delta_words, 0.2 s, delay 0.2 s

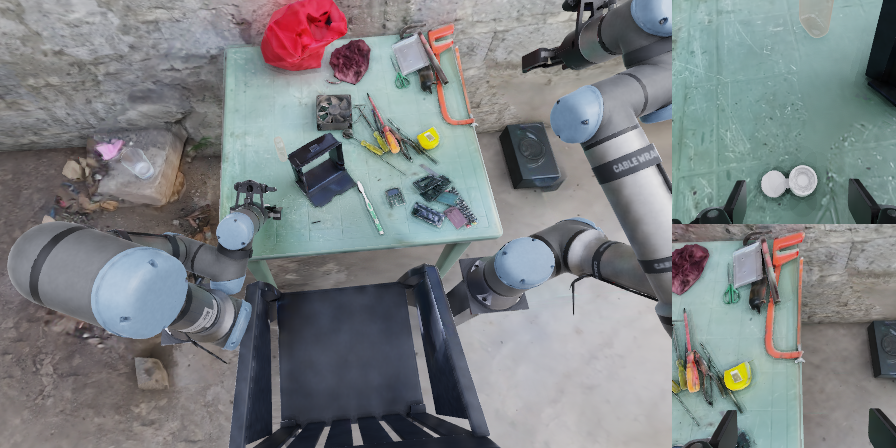R 446 669 649, -7 87 49, 99 3 10, 88. L -240 1041 484, 0 82 57, 100 5 -7, 71. Camera 1094, -2 92 38, 100 2 0

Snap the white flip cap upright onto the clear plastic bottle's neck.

L right 4 down 16 away 5 tipaway 1 ccw 1 tipright 1 close 12
